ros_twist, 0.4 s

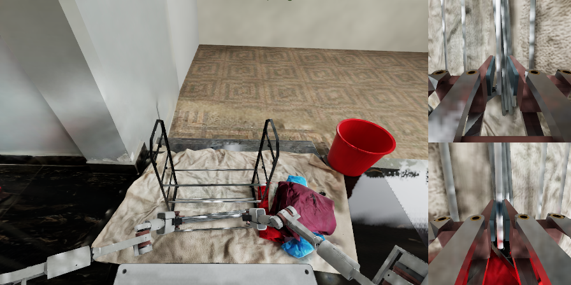R 588 -153 38, 48 24 -85, 87 3 50, 8. L 551 165 76, 47 -29 -84, -88 -3 -48, 17. Base. Camera 113 1 1051, 71 0 -71, 0 -100 0

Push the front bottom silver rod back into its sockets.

right_twist: {linear: {x: 0.000, y: 0.000, z: 0.000}, angular: {x: 0.00, y: 0.00, z: 0.00}}
right_gripper: {position: 0.000}
left_twist: {linear: {x: 0.010, y: -0.011, z: -0.014}, angular: {x: 0.02, y: 0.00, z: -0.01}}
left_gripper: {position: 0.018}
cmd_vel: {linear: {x: 0.000, y: 0.000}, angular: {z: 0.000}}
